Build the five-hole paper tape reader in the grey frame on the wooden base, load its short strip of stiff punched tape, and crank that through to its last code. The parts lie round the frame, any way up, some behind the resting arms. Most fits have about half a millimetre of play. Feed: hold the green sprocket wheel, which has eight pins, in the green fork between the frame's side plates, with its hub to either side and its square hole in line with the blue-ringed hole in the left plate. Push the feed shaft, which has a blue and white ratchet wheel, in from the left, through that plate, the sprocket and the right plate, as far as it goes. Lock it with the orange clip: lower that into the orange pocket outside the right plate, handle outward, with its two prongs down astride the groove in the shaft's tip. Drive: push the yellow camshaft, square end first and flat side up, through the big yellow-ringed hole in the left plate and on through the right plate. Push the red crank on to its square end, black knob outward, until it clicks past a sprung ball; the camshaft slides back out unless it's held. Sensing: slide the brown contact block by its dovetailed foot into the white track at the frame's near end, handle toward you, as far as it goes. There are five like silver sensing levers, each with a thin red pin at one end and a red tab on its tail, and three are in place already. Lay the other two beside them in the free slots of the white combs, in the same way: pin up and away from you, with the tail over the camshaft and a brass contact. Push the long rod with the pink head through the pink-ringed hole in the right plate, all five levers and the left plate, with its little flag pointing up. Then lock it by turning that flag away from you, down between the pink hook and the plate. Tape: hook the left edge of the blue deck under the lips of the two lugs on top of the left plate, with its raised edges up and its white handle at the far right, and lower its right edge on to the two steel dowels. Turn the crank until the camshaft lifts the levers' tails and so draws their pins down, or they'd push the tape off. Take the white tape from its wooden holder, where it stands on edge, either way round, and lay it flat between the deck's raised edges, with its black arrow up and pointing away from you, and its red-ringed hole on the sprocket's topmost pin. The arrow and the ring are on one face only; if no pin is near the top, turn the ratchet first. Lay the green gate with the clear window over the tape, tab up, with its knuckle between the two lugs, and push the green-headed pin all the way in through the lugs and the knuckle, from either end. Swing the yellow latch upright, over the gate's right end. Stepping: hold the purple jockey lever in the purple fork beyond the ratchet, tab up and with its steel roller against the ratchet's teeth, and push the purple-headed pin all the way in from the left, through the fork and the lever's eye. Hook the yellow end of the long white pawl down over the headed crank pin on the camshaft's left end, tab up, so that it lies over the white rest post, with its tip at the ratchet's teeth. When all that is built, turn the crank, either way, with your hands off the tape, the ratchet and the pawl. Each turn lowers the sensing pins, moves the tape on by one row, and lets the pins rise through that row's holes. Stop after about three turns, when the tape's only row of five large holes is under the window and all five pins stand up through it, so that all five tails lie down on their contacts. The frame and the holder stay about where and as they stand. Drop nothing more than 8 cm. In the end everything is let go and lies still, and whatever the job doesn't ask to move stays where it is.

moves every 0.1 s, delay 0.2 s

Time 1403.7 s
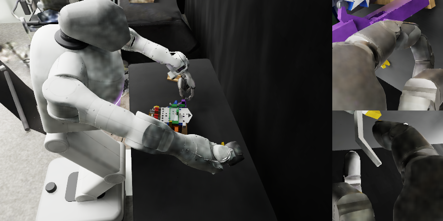C546 R571739415499588548400500497026e485656376 L528742503472575440589544513000e444670550

L500501497
L500500498
L500500498
L500500497
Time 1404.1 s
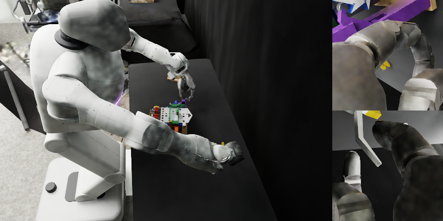C546 R571739415499588548400500497026e485656376 L528742502472575440589544513000e444670550

L500500497
L500500497
L500500497
L500500497
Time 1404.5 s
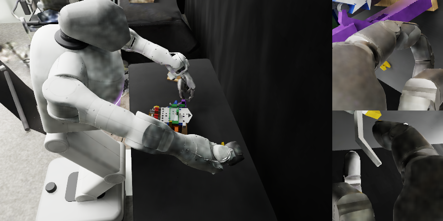C546 R571739415499588548400500497026e485656376 L528742501472575441589544514000e444670550

L500500497
L500500497
L500500498
L500499498
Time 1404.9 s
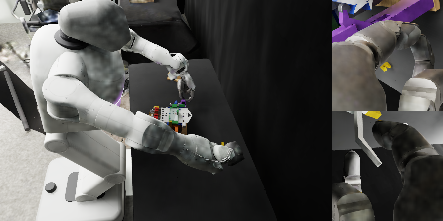C546 R571739415499588548400500497026e485656376 L528742500472576441589544514000e444670549

L500499497
L500500497
L500500497
L500500497
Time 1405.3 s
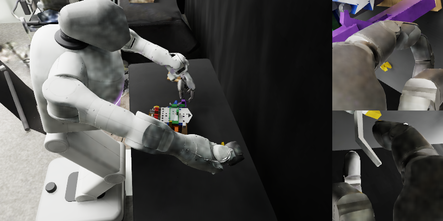C546 R571739415499588548400500497026e485656376 L528742499472576441589543514000e444670549

hold
hold
hold
hold
